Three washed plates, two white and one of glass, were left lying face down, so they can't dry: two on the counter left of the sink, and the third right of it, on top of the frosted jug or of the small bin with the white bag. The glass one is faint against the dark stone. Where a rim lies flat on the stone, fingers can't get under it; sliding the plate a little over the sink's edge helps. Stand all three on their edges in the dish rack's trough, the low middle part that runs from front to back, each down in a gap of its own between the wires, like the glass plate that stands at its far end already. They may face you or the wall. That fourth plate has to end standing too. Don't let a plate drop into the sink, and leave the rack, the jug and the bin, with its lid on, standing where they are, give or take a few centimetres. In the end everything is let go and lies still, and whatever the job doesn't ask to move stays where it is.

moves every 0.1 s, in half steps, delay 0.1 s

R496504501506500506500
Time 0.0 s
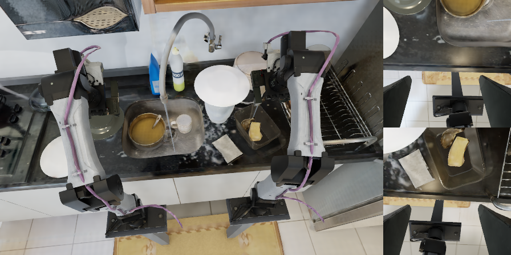C558 R561652371493589545599501513087 L425648358494586550600502509087

R492506499511502512500
R478510497524504527492
R469506491539506541492
R457506485550508558477
R444510485555508568482
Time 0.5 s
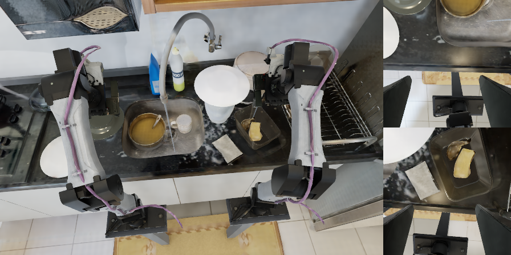C558 R560657372485581557599510511076 L425648358494586550600502509087

R436512484552504575476
R432514483549502578486
R436512484543500576489
R438512483538498574500
R447508482530498567500
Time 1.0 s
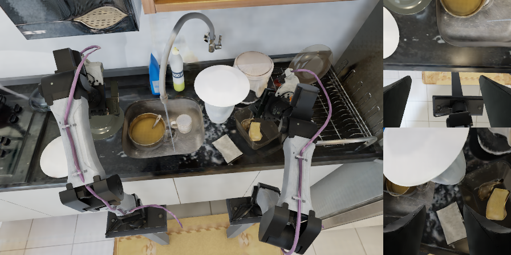C558 R553662374466538586590541517047 L425648358494586550600502509087

R455510482521498560500
R467506484511498548500
R477504488503498539500
R486498491502498526500
R490494492500498517500
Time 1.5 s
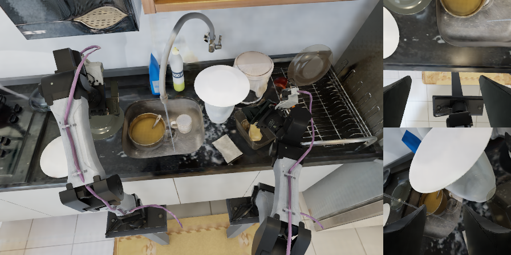C558 R547664373459513590575561526046 L425648358494586550600502509087

R494492492501498509500
R496490494
R498490495
R498492495
R499494496
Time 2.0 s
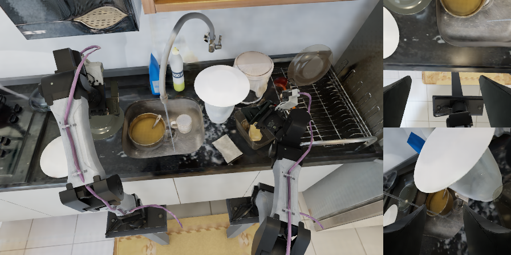C558 R546664372458511590572564526046 L425648358494586550600502509087

R499496497
hold
hold
hold
R499502502497502508500
R499504504495502513500
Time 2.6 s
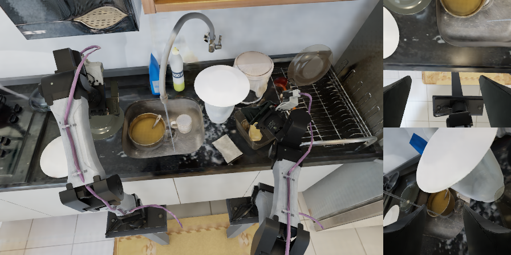C558 R546663372457510590571565527046 L425648358494586550600502509087

R495512509490502530500
R493520514485500543500
R492532518476500564500
R489540519469498576500
R486542521464498585500
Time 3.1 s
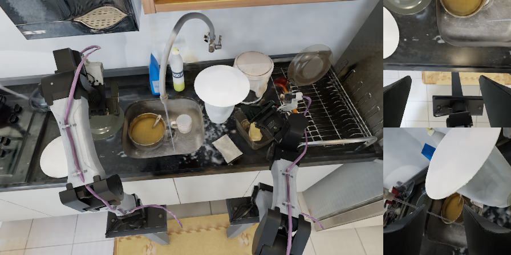C558 R545664375456502590557578526046 L425648358494586550600502509087

R485540520462498591500
R486534523464498585500
R485532526466498579500
R488522534473502565500
R491516539478504552500
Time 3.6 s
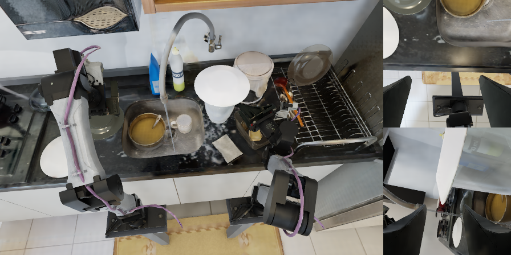C558 R543670378454493589517597516046 L425648358494586550600502509087

R491508544486506535500
R492504546494506523500
R493496544500508513492
R497490546501508509492
R499482540505508504492
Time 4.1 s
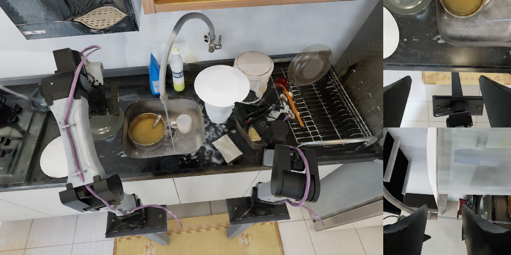C558 R539673384455491589495600508041 L425648358494586550600502509087

R500482536504508501500
R501486528502506501485
R502486524502506501486
R504492520502504501492
R504492520
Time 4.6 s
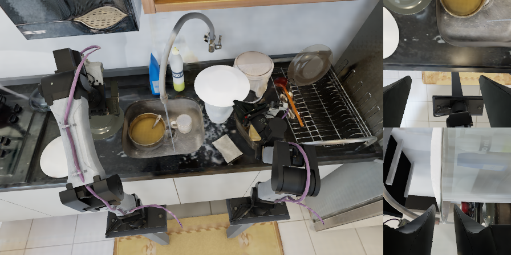C558 R538671386456489589494599509023 L425648358494586550600502509087

R502492520
R502488518
R502492513502504501478
R501498509500504500478
R502502505500502500491
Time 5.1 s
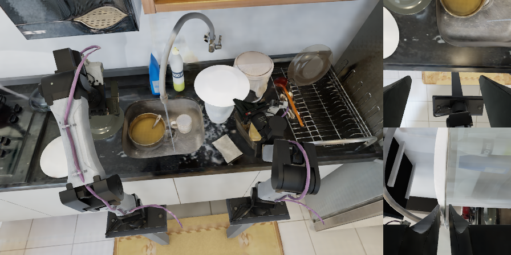C558 R538670388457487589493599511009 L425648358494586550600502509087

R501510503496502499494
R502512501496502499494
R502510501496502499494
R502510501
R503508499
R503506499
R503506499
R501506498
R501504498
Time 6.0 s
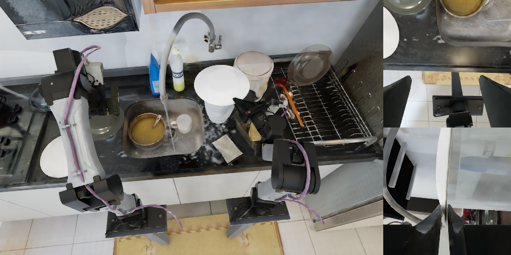C558 R538669389458487590493599511007 L425648358494586550600502509087

R501504498
R501504498
R499504497
R499504497
R501504498
R501504498
R499504497
R499504497
R499496497502500501494 L490506509500498500500
R500488500 L483512518502494501500
R500468500508498503494 L461528539502486501500
R500446500513500505494 L446542553500480500500
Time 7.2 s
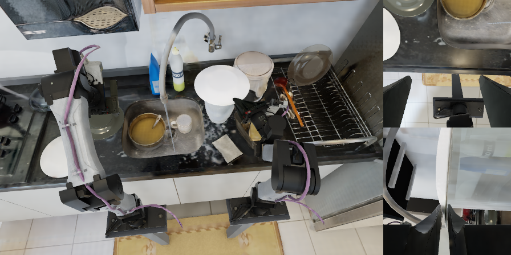C558 R538669389458487590494599511007 L424648360493585552599502510087

R498416499518498508494 L425562571498472499500
R500384500526498511494 L413572580500468500500
R501352503531498513494 L404578583500464500500
R503334503533500514495 L404580583498462499500
R511340499529504508500 L404582583500462500500
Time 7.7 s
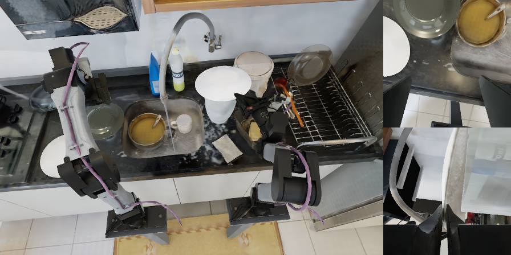C558 R539662389460485590492599513004 L408660377483583553596502528087

R518326498533508503500 L401580584501460503500
R534314493532514492500 L401574584503458503500
R548312491529520483498 L398568585505456504500
R571320491525528471498 L398568587509454505500
R581322492521532463498 L398572585509454505500
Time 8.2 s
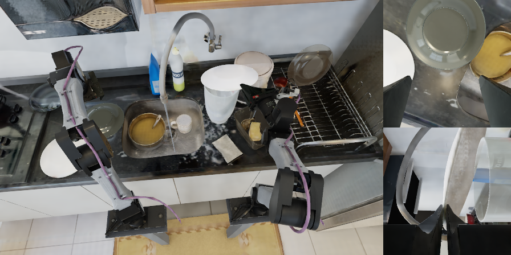C558 R545652392467496594496600503004 L389679396471583547586502550087

R597326495516534453498 L405580579509452505500
R611336496512536447498 L407586578509450505500
R628352502506538439498 L419580563509452505500
R638368510499538436498 L426572555508456507500
R646388519489536433498 L443548537508464507500
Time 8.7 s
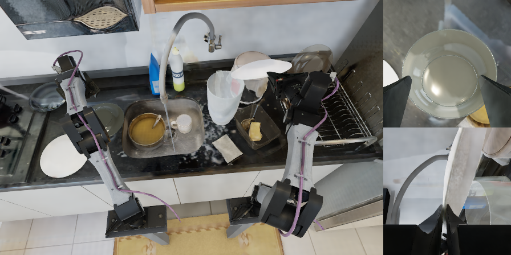C558 R568640394492521598520596481004 L373699413458582539570501572087

R650396520486534432498 L453530526508472507500
R653406523483532433498 L466508514506480506500
R656418527481532434498 L474496508506488506500
R654440532475532438498 L479492505504492506500
R655458535471532443498 L482494502502494505500
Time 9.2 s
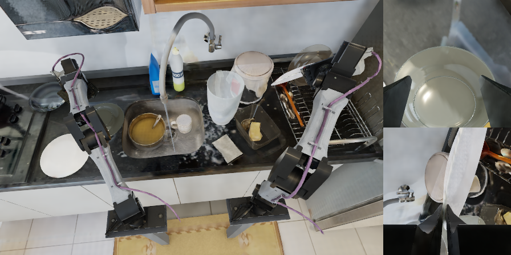C558 R598642397523551583541572444004 L368706417453581536560500580087

R646474536470532452498 L482494502502494505500
R639484538471534456498 L485496501501496504500
R620488537477534462498 L487500500
R607492539482532466498 L492502499
R583484535490530473498 L496504499
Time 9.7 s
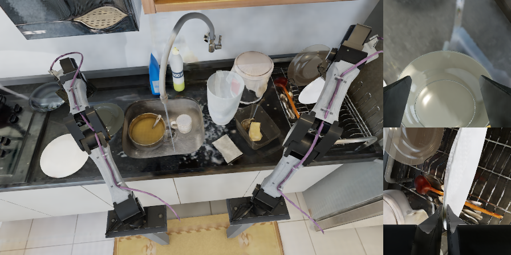C558 R623657403546572552542534416004 L367705417450579535558500581087

R566478536495526477498
R545462535507520481498
R535450533515516482498
R522438527520514484498
R517430523523512483498
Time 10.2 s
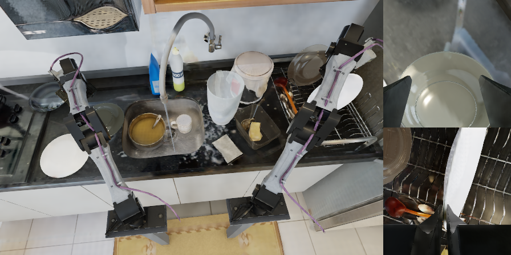C558 R632667405553578534536516408004 L366705417450579535558501582087

R515428524524510485498
R513428524526508486498
R515430524526508486498
R513434524525508488498
R510438520523508489498
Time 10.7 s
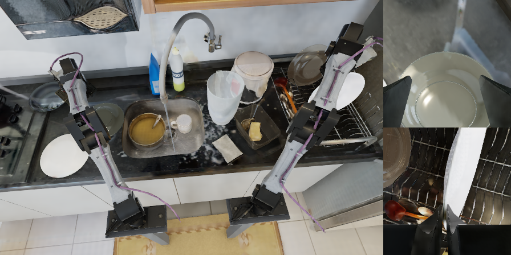C558 R633665406556576534535516408004 L366705417450579535558501582087

R507452515518506491498
R504474508510504495498
R500490500
R500494500
R498494499
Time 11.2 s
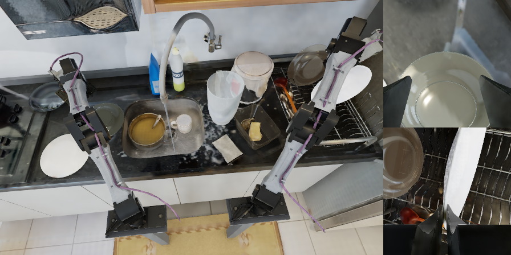C558 R634659408560570538532522408004 L366705417450579535558501582087

R499496497
R499496497
R499496497
R499496497
R499496497
R499496497
R499496497
R499496497
R499496497
R496498499 L494508504
R496500499 L489516507
R494502500500498500498 L482538511500498500500
R489504501500496500498 L475558512
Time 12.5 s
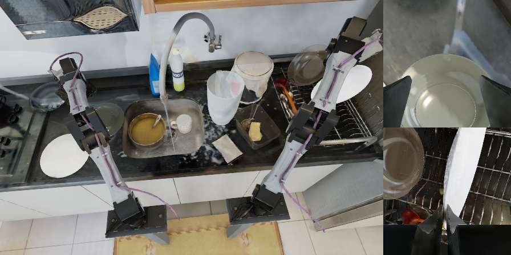C558 R635659408560570538532522408004 L365706418450579535558501582087

R485506501 L469574517
R480506502501494498498 L469580517
R480510502501494498498 L476570513
R483514500500494500498 L486560510
R486524497 L495542509
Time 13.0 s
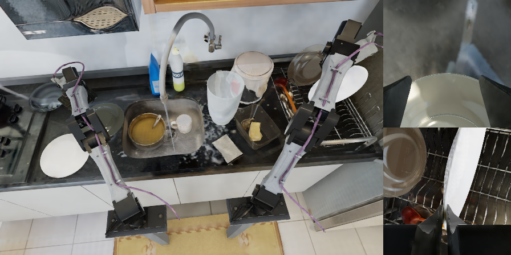C558 R633661410560569540534523409004 L360719420449579533557502582087

R490530499 L501536503
R491540497 L506538496
R491544497 L508542490496500494500
R491542497 L507534492498500495500
R492540497496496501498 L507532492498500495500
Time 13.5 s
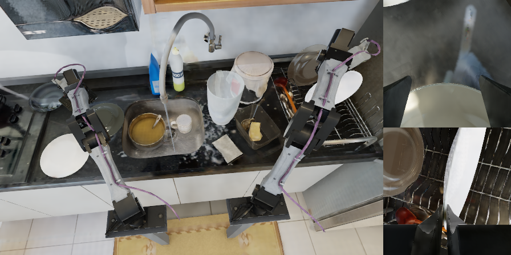C558 R632669410560569541535523409004 L358723422448577536557500582087

R493532502496496501498 L507528492496500494500
R492526504494496500498 L506522494
R493518508492498499498 L506520496
R494520511490498499498 L505516498
R499520510490500499498 L505512498
